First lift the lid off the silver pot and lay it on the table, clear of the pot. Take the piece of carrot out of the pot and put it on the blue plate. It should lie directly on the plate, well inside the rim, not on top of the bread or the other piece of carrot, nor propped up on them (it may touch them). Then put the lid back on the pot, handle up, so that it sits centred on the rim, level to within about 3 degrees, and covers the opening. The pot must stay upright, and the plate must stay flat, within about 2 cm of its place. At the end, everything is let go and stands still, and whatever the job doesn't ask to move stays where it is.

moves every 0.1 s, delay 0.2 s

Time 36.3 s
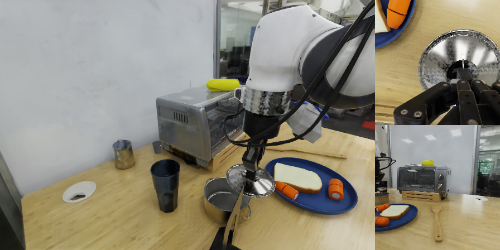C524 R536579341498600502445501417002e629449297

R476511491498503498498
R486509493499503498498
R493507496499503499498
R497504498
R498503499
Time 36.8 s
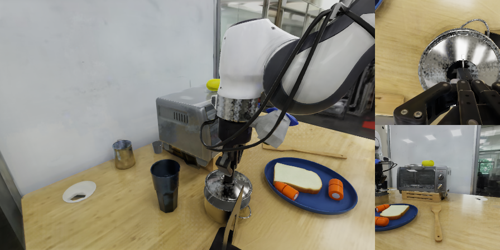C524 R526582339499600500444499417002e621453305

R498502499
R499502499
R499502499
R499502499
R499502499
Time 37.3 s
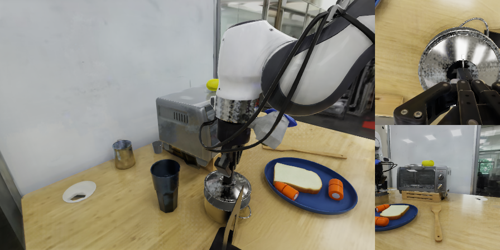C524 R526583339499600500443499418002e621453306

hold
hold
hold
hold
hold
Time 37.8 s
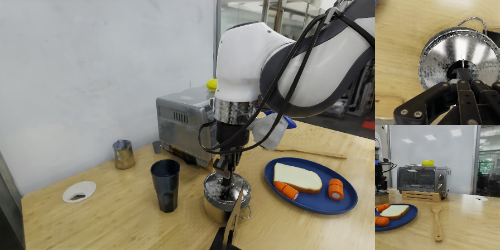C524 R526583339500600499442499418002e620453306

R501505501
R501511500
R501514500
R500515499
R499512500
R497509500
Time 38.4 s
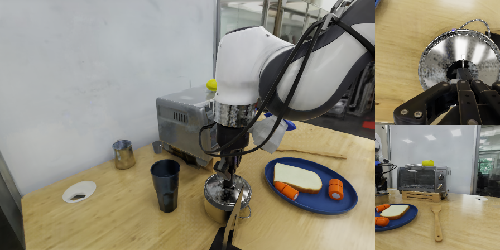C524 R527586339502600499442500418002e619454307

R496506501
R496504501
R496502501
R496502501
R496501500
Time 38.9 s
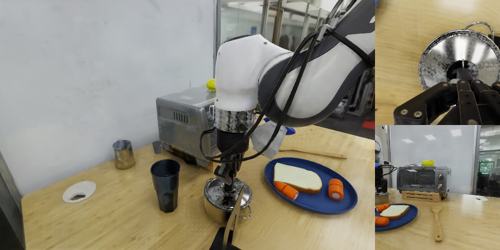C524 R527588339502600499442500418002e618455308

R498502500
hold
R502501499
R503501499
R502500499
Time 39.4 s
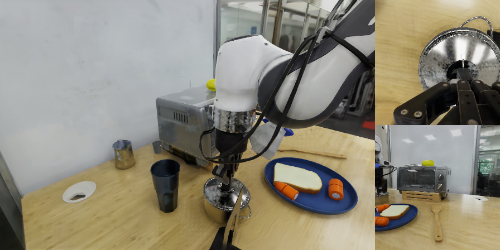C524 R525588339500600499442499418002e618455308

R502499500
R502499500
R502499500
R502499500
R502499500
R502498500501500499540
R502496500501500499540
R501492500500500499540
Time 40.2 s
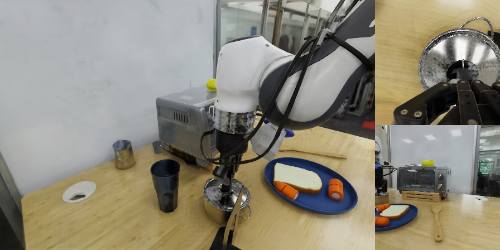C524 R526589339500600500442499418005e618455308

R501487500500500500540
R501480499500500499540
R502473498499500499540
R503463497499500498540
R502455496498500499538
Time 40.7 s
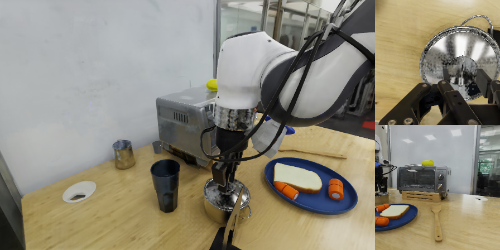C524 R525585340499600501442501418050e620454306

R501453495498499499529
R500455495497498499520
R499464494497497498510
R498474494497497498500
R497485494496497498500
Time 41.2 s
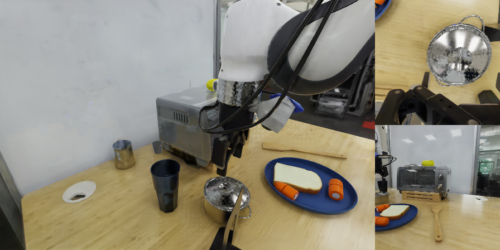C524 R527571341499600503441502420088e625450301

R497492494496497499500
R497495494496497499500
R497496494496497499500
R497496494496498499500
R497496494496498499500
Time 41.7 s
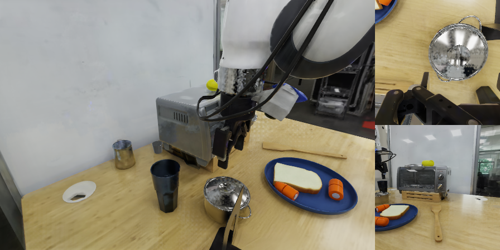C524 R527568340499600504441502419088e627449299

R497496496497498499500
R497497498498498499500
R498499500
R499501501
R499502502
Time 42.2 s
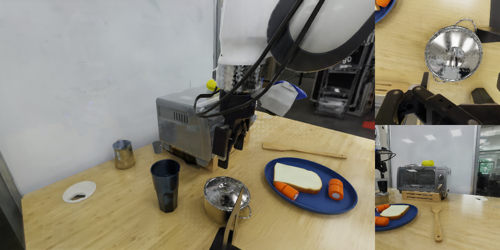C524 R526566338500600501443501418088e627449299

R499503502
R499503501
R499502501
hold
hold
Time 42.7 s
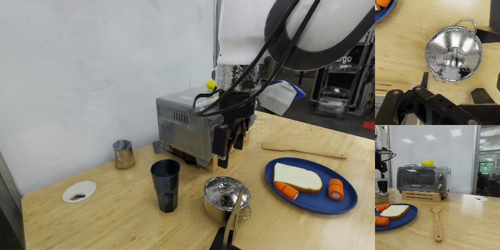C524 R526567339500600500443500418088e627450299

hold
hold
hold
hold
hold
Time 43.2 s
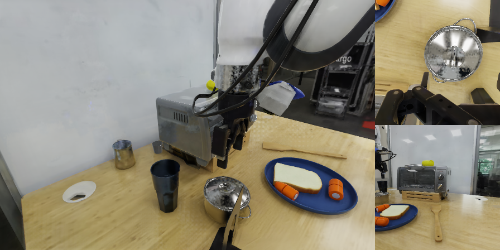C524 R526567339500600500443500418088e626450299

hold
hold
hold
hold
hold
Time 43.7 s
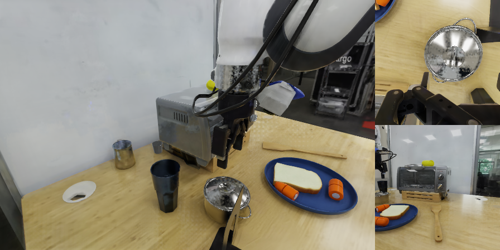C524 R526567339500600500443500418088e626450299

hold
hold
hold
hold
hold
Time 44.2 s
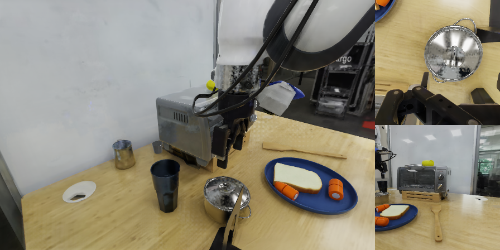C524 R526567339500600500443500418088e626450299

done
